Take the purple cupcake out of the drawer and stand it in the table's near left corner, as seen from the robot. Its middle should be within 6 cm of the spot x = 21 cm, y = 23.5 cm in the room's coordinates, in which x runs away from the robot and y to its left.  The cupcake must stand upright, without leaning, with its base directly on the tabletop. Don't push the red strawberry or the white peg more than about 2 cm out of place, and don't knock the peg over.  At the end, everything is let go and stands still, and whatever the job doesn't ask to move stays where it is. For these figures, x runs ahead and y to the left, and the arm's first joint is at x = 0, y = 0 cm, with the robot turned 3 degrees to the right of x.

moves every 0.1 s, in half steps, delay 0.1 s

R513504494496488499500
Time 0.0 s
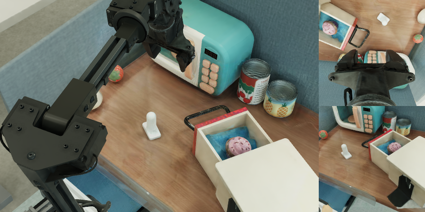C548 R501638398520596520417506556052

R527508491491474498500
R543516484490468501500
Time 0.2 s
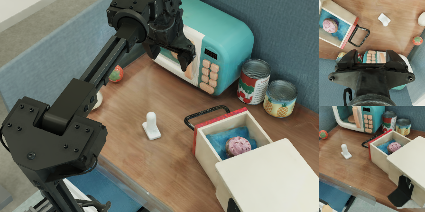C548 R502639397520596520413508549052

R558526478488466501500
R564534476488468503500
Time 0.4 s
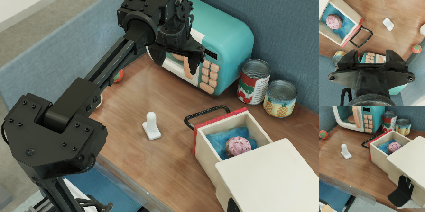C548 R506640395518597519407510536052

R563536479490468503500
R559542480493468504500
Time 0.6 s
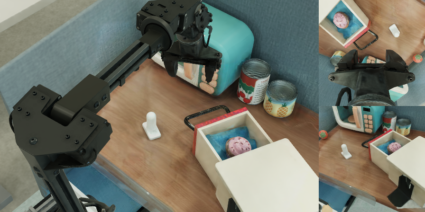C548 R512644392515598516403511522052

R555546481495466503500
R551552482495464503500
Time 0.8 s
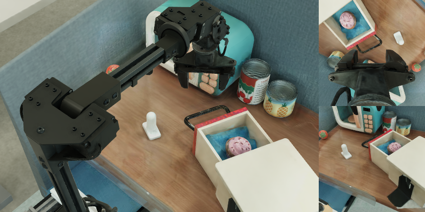C548 R518647390511598515401510508052

R550556484497466505500
R542556487500468506500
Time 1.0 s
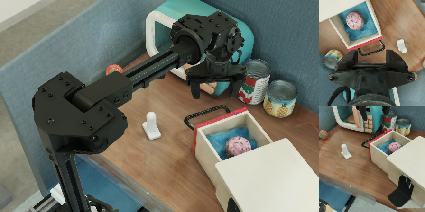C548 R523652388508598515401509493052

R533552485502474506500
R524544487501480504500
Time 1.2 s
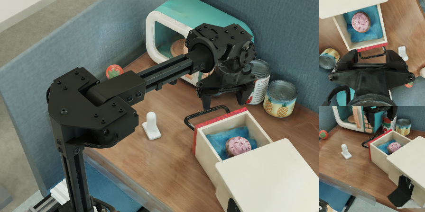C548 R527656387504599516402508480052

R518538491501482502500
R512532492503482503500
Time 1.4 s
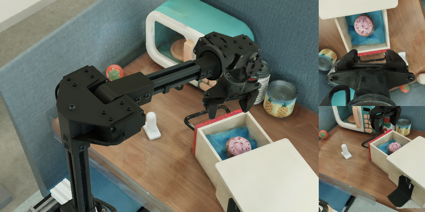C548 R528659386503599517404507474052

R511528493503484503500
R511524493502488501500
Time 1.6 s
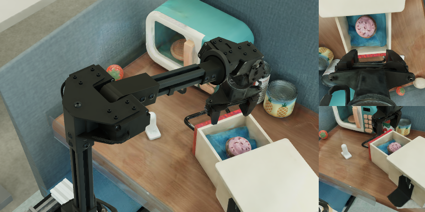C548 R530663385500598518406506465052

R509520495501492502500
R507518496
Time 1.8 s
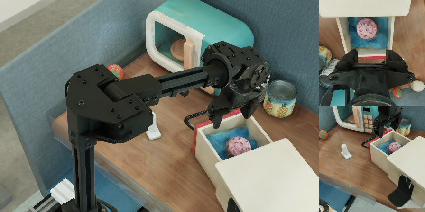C548 R531664385499598518408506461052

R508518498
R507518496
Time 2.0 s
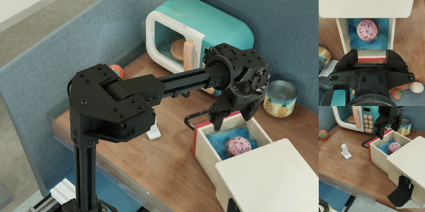C548 R531665385499598518408506460052

R507518496
R505514497
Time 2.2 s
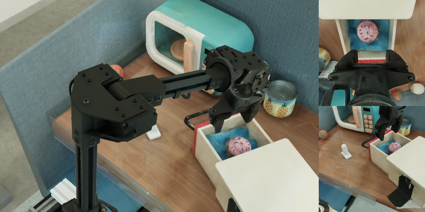C548 R531667385499598518408506460052

R506508498
R506506498
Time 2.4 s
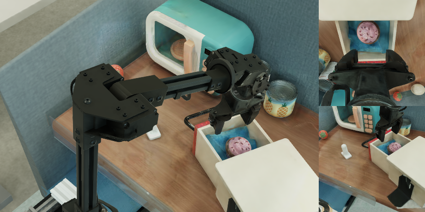C548 R531667384498598518408506460052

R504506499
R504506499
R506506498
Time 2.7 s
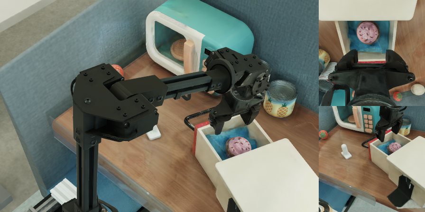C548 R531668384498598518408506461052

R503506497
hold
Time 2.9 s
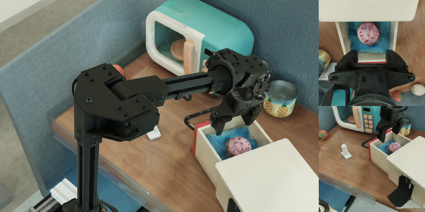C548 R532668384498598518408506461052

hold
hold
